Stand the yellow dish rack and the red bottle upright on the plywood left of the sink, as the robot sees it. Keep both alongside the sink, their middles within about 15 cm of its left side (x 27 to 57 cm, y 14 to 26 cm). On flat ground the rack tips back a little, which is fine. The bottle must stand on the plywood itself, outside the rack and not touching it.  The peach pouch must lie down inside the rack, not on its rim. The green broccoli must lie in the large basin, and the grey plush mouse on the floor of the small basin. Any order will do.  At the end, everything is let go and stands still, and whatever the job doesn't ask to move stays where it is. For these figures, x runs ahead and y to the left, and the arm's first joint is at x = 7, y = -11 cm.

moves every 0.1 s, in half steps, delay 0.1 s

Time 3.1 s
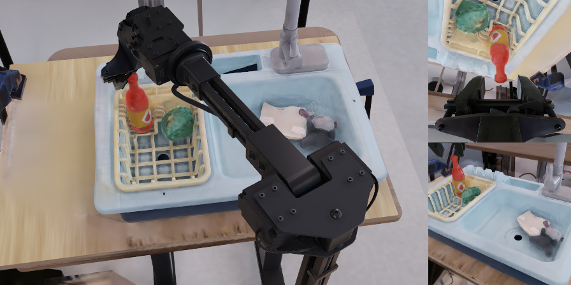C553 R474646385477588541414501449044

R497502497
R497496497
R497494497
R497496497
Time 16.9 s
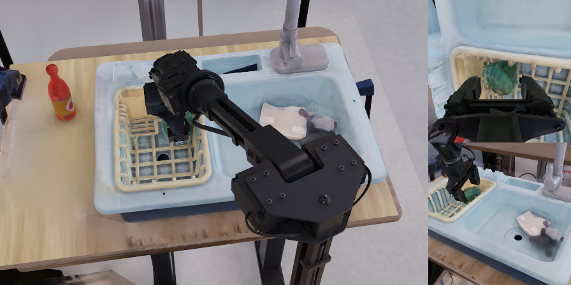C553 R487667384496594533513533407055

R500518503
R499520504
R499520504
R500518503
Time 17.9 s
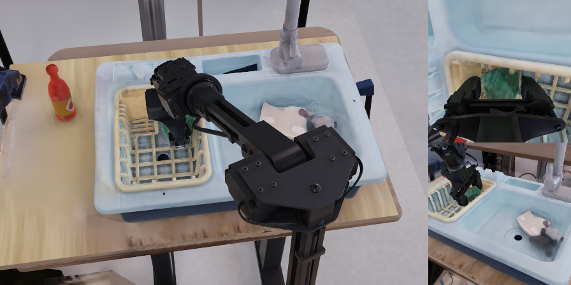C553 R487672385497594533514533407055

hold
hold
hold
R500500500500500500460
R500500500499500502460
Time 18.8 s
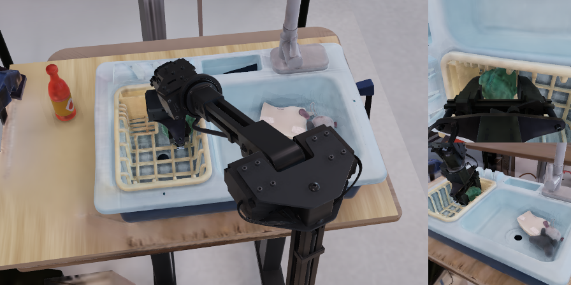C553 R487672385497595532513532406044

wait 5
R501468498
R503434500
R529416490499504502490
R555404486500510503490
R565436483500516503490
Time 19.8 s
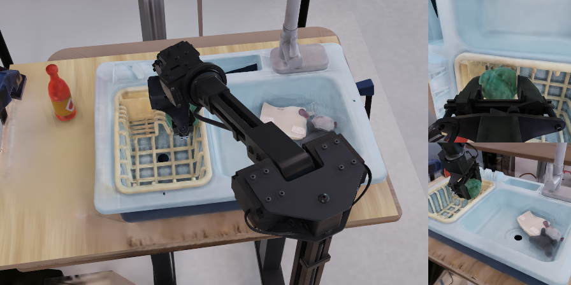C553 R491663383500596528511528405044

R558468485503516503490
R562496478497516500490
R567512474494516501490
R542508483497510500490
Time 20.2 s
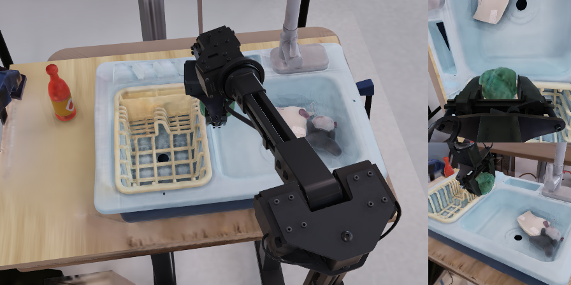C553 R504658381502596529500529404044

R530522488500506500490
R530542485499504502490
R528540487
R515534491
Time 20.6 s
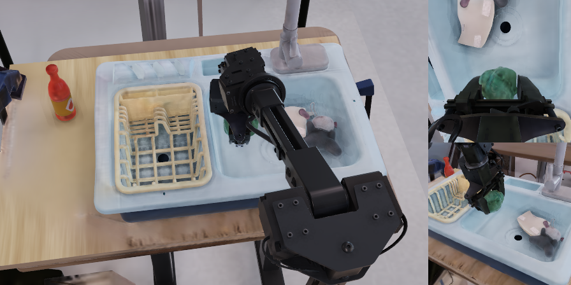C553 R511665378504596526495526404044

R504536495
R501534496
R501530496
R503516497
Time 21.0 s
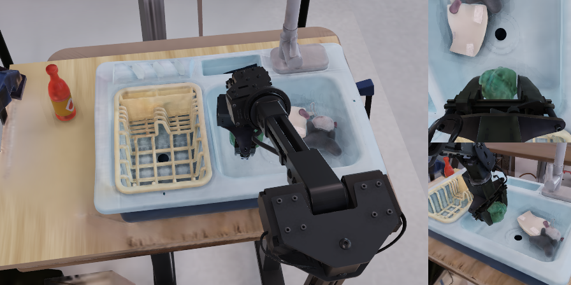C553 R512671378503596528495528404044

R501514498
R498516499
R498518496
R500516497
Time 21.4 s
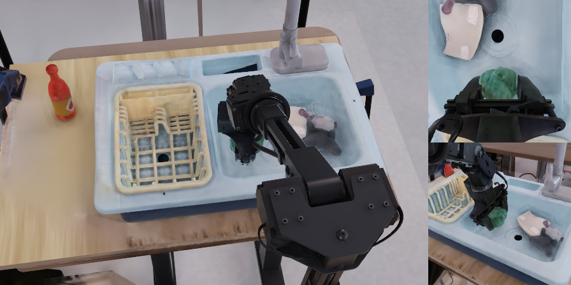C553 R512674378503596528495528404044

R498516499
R498516499
R500512497
R500506497
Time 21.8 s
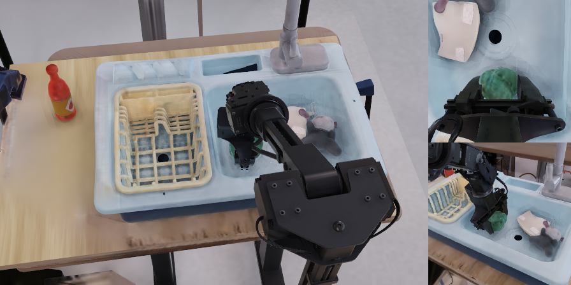C553 R512677378503596527495528404044

hold
hold
hold
R500500497500500500514
R498500499500500500512
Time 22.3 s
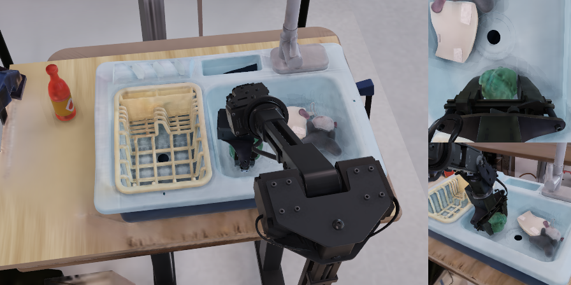C553 R512677378503596527495527404045

R498500499500500500510
hold
hold
hold
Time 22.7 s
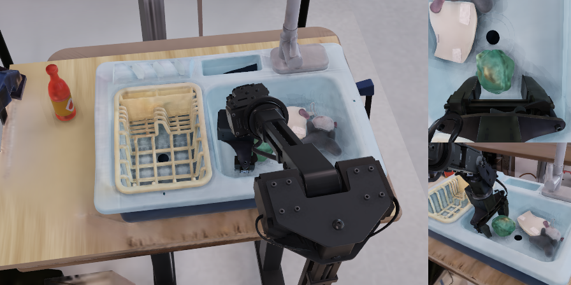C553 R512677378503596527495527404055

hold
R502472501
R503442503
R520436511497506503500
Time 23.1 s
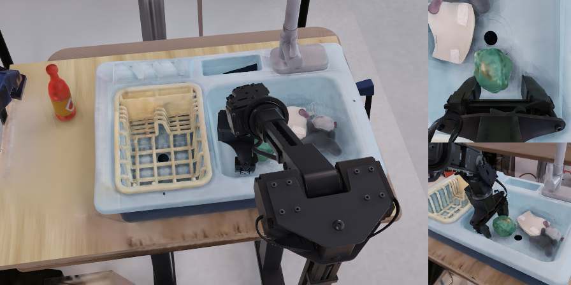C553 R513676377503597525495525403055

R534432525499514504500
R553454533494524508500
R556474535490530512500
R562496535486534511500
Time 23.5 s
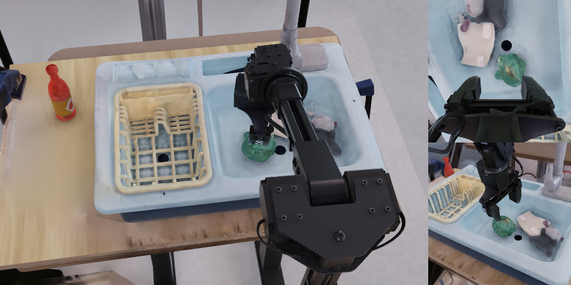C553 R519665381502597522484522404055

R558514534484530510500
R536512522489518507500
R525518517492512504500
R517522517495508503500
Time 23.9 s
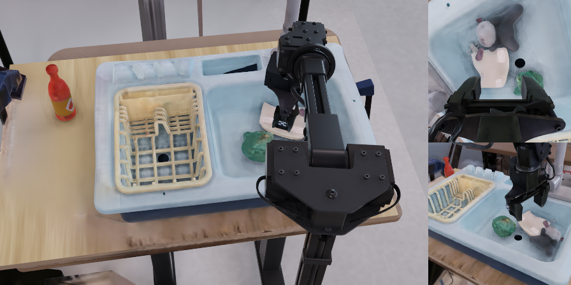C553 R528666387499599515468514406055

R517524517496506502500
R516520513496506502500
R508510509
R504510508
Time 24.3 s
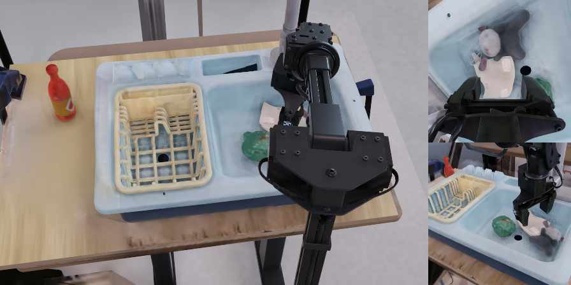C553 R530670389499599511465510407055

R504510511
R504512511
R503512513
R503512513
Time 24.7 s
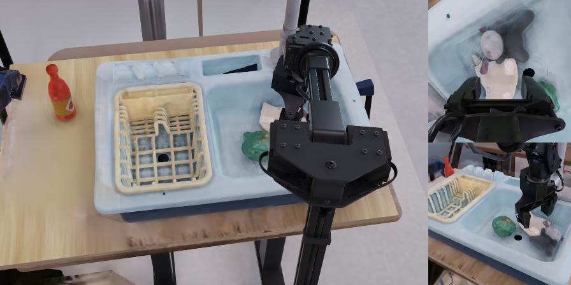C553 R531673390499599510465509407055

R502510510
R502504507
R503500505
R502500504
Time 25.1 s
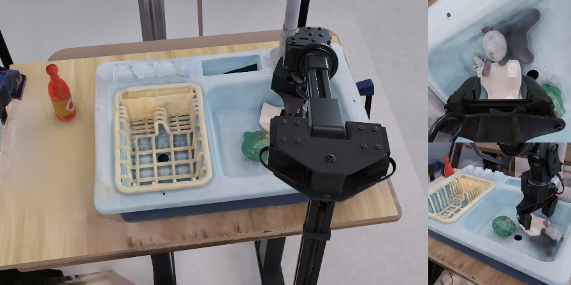C553 R531674391499599510464509407055

R502498504
R502498504
R502498504
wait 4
R500506500
R501512498
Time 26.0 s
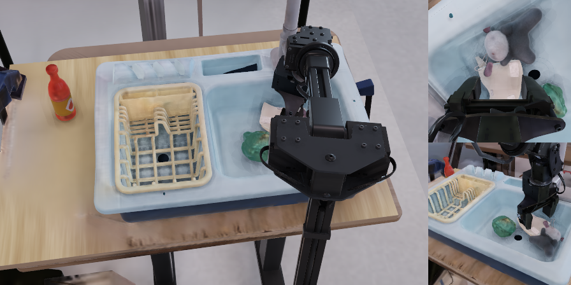C553 R531674392498599511464510407055

R499516494497500500500
R499518492
R501516493
R499516492494500501500
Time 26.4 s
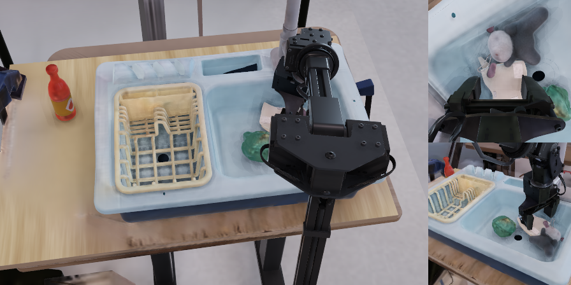C553 R531676393499599513464511408055

R499516492
R498518493
R499518494
R498518493
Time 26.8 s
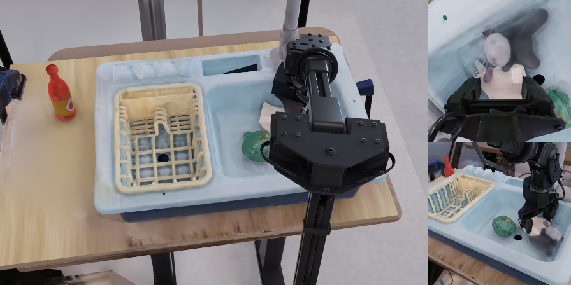C553 R531678392498599511463510407055

R498514493
R499508494
R498506496
R498504496
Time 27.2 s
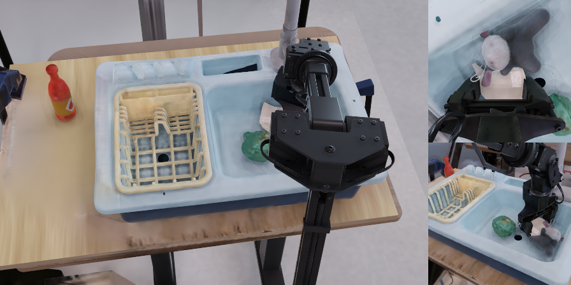C553 R531680392498599511463510407055

R499504494
R499504494
R500502497
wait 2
R498500499500500500460
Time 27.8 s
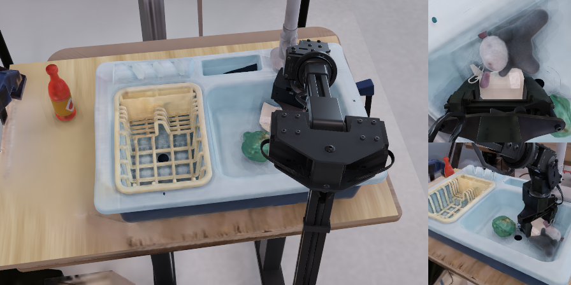C553 R531680392498599510463509407055

R498500499500500500460
R500500500500500500460
R499500502500500500466
R500500500500500500466
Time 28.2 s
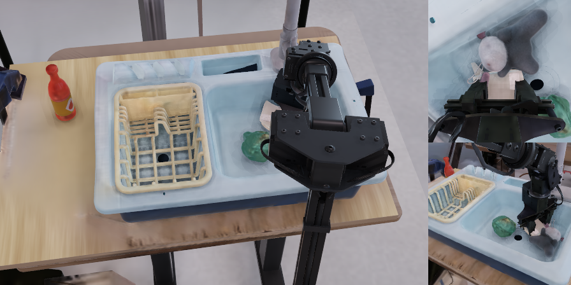C553 R531680391498599510463509407034

R500500500500500500466
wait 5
R501466496
R501432493
R495402481
R490380477507500498490
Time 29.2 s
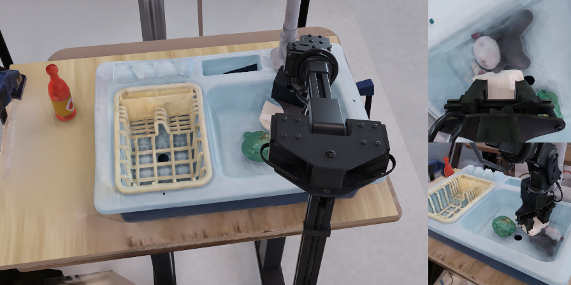C553 R531673388497600506464505407034

R466408475507500498490
R444442477507500498490
R429460476
R450472483501494498490
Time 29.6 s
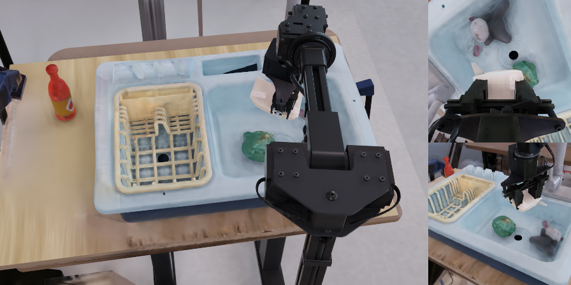C553 R525660385497599510461508408034

R449482484
R437488480
R422486475503496497490
R444490480501494496490
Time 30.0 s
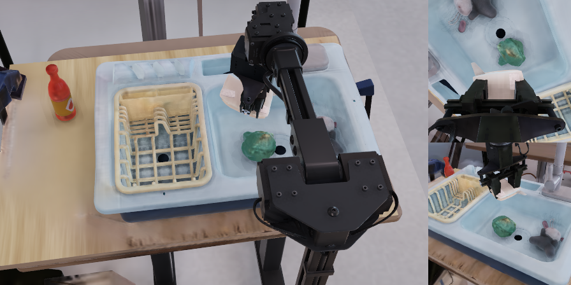C553 R514657382498599511461509409034

R444490480500494497490
R435490478
R422488475
R444488480503494500490
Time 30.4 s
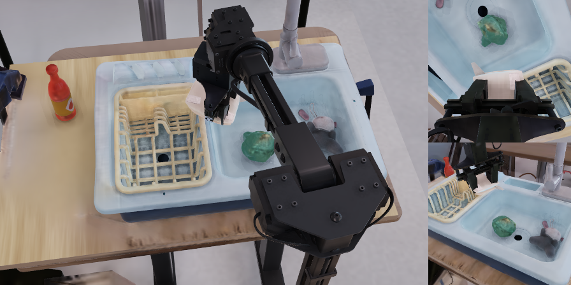C553 R502656379499599510460509409034

R448502481
R440512479503498497490
R435514478
R446536484501494498490
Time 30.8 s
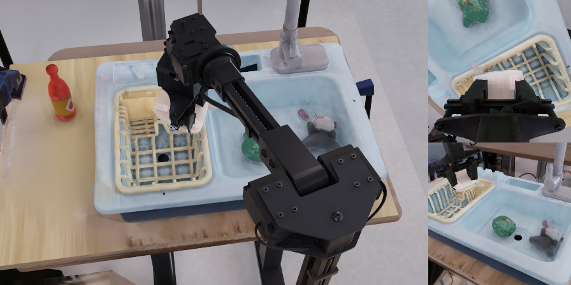C553 R491656375499599511460510409034

R460556489
R475552490
R483544492
R491540495
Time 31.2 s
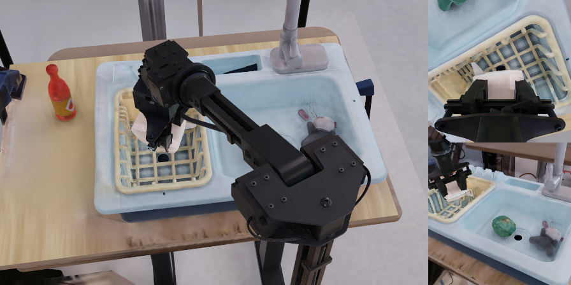C553 R485665374498599512461510408034

R494538495
R494530495
R495516496
R495514496
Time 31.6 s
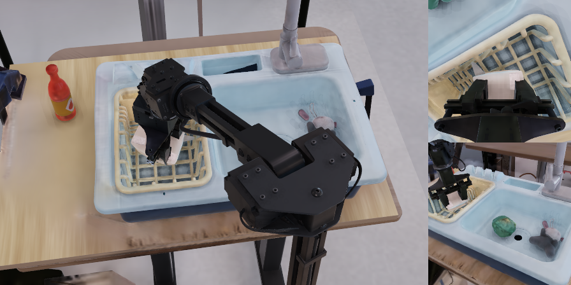C553 R484672373499599511461510408034

R494516498
R497518497
R497516497
R495516496
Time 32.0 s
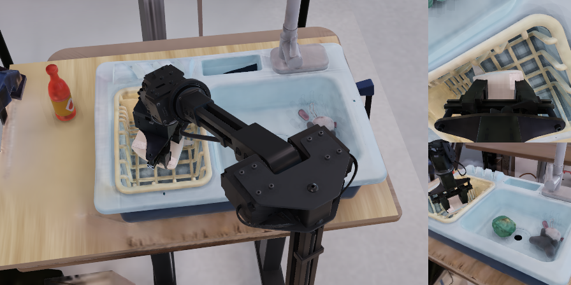C553 R484675373499599512461510408034

R497516497
R497512497
R497506497
R497502497
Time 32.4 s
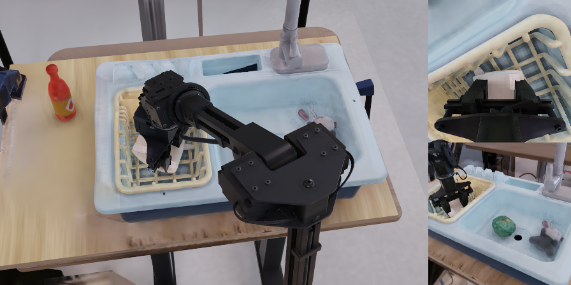C553 R484677373499599512461510408034

R497502497
R497502497
R497502497
hold
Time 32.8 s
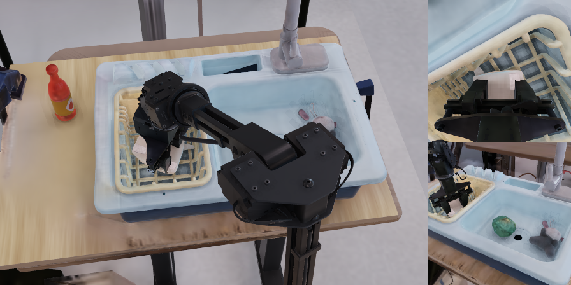C553 R484677373499599512462510408034

hold
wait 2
R500500497500500500522
R500500500500500500522
R500498500501500498518
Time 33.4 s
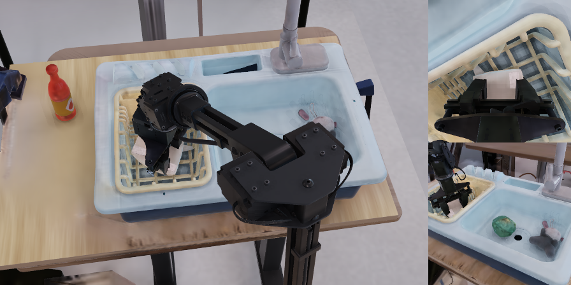C553 R484677373499599512462510408045

hold
hold
hold
hold
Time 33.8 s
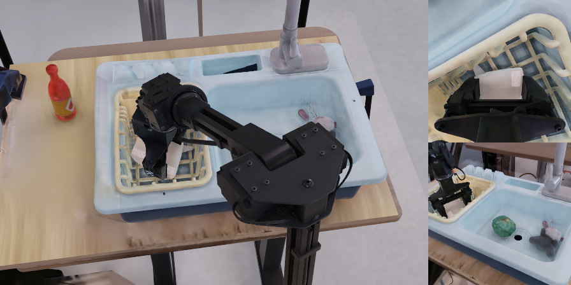C553 R484677373500599512462511408055

R499472504
R497440510499502502500
R497444516497514503500
R496454520502528504500
R499468520499536504500
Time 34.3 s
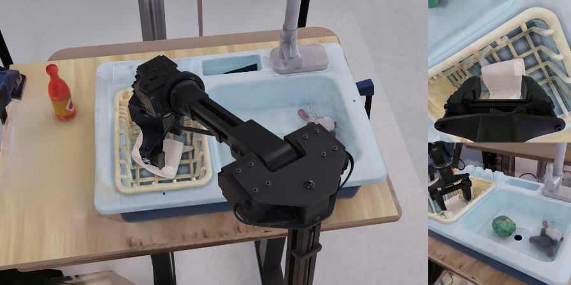C553 R483671374502600510457510410055

R498474522497536503500
R498476524495538503500
R501486527493538502500
R502494530494538501500
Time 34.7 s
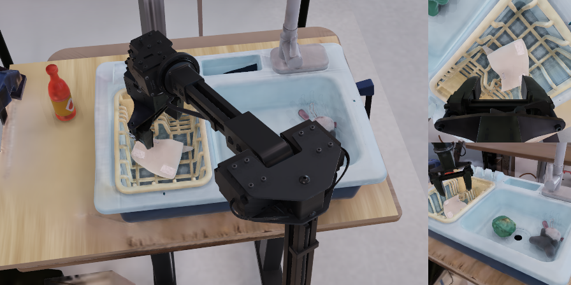C553 R482665378502600509435508424055

R502496530495540503500
R500504528495540503500
R503514528493538502500
R502524523493538502500
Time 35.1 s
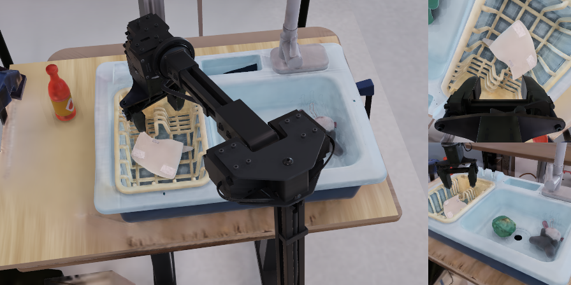C553 R480665384502600505416505447055

R505532517494538501500
R505520509497524500500
R505516507496520502500
R505518507496524502500
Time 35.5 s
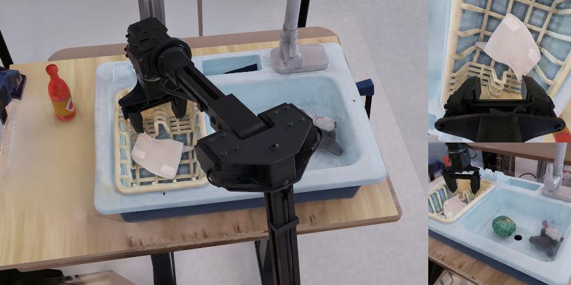C553 R480670385504600501407504462055

R505520507496522502500
R505512507499516502500
R506512505499516502500
R506514505499522502500
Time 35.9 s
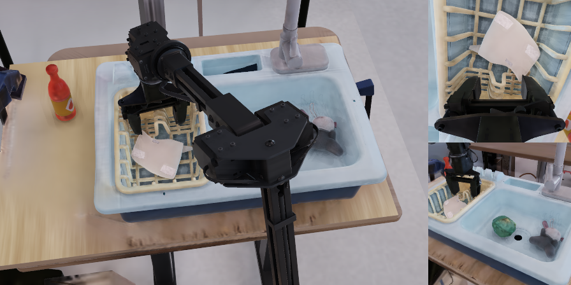C553 R480672385503600499403503474055

R506516505497522503500
R505516507497520503500
R506510505499514502500
R507506503497506500500
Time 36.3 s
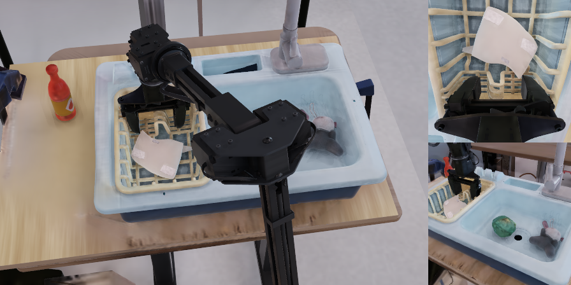C553 R480674386502600499401502486055

R506502502
R506502502
R507502503
R506500502
